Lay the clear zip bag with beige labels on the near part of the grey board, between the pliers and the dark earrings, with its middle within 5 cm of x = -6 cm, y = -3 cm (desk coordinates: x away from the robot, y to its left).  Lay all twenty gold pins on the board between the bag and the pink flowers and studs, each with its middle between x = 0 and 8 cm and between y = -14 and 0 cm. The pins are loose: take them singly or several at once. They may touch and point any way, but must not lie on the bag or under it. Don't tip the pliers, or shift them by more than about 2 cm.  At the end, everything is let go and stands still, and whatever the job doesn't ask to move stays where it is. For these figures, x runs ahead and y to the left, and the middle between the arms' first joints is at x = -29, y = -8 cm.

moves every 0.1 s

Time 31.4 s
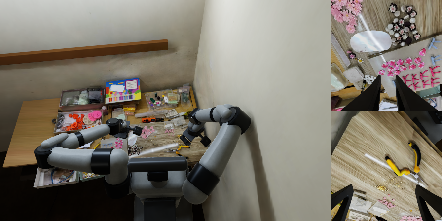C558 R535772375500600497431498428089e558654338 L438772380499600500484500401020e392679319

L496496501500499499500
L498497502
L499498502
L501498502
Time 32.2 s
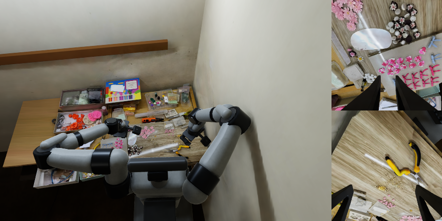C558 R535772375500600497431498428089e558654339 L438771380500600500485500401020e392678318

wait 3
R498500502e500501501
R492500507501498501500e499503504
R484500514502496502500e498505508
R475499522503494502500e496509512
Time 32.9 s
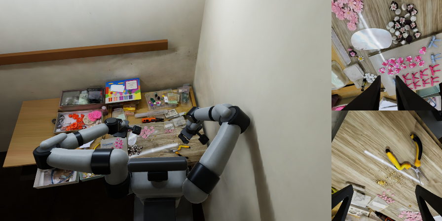C558 R530771379498600500433499425089e557655340 L438771380500600500485500401020e392678318

R466499527504492503500e494512516
R459499531505491504500e493515519
R454497534506492505500e492518520
R448494538507492506500e491520522
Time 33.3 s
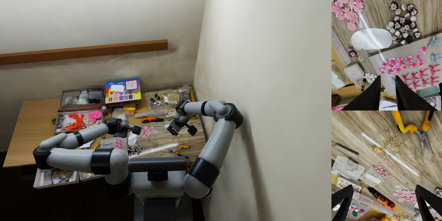C558 R515769391492599506441500419089e555660346 L438771380500600500485500401020e392678318

R444492540507493507500e491523523
R442489541508495509500e490526523
R443487541508497510500e490528522
R447484542507499510500e490530521
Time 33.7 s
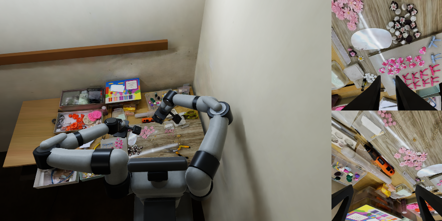C558 R488761411475595519447503415089e550671356 L438771380500600500485500401020e392678318

R451482543506502511500e489532520
R458482542505505512500e489533518
R468484542504508513500e490534516
R478487541502510513500e490535513
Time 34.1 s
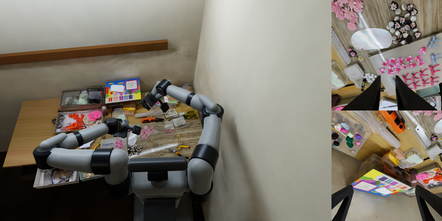C558 R471750430460587529440499420089e546683362 L438771380500600500485500401020e392678318

R489493539499512512500e490535512
R498500536497513511500e490535509
R505507532495514511500e491534507
R511515527493515510500e492532505
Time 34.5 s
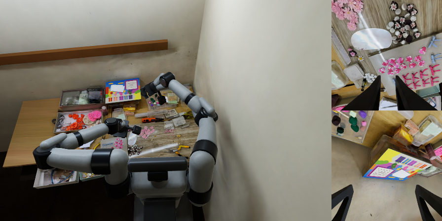C558 R471747446452580535427485434089e543696366 L438771380500600500485500401020e392678318

R516522522492515509500e492530503
R518527516491514508500e493528501
R518530510490513508500e494526500
R517532505490511507500e494523499
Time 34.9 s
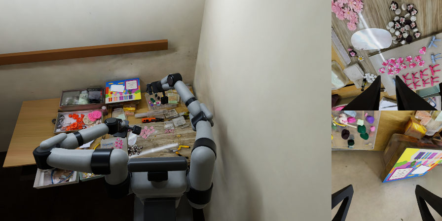C558 R479756454450579536418469452089e540706366 L438771380500600500485500401020e392678318

R515531501491509505500e494520499
R511526499492507504500e495516499
R506520498494505503500e495512499
R501512497496503502500e497507499
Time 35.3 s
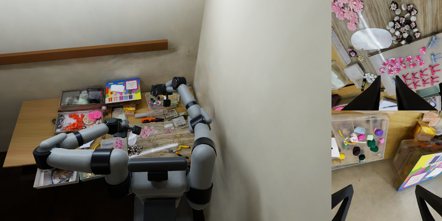C558 R484765454449580533415461463089e539712366 L438771380500600500485500401020e392678318

R499506497e498503500
R499502499
hold
hold
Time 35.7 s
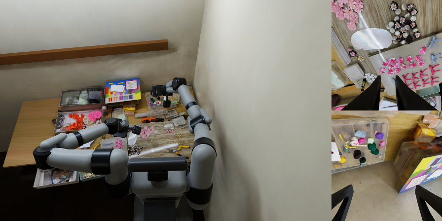C558 R484766454449580533415461464089e539712366 L438771380500600500485500401020e392678318

R498500500
R498500500
hold
hold
hold
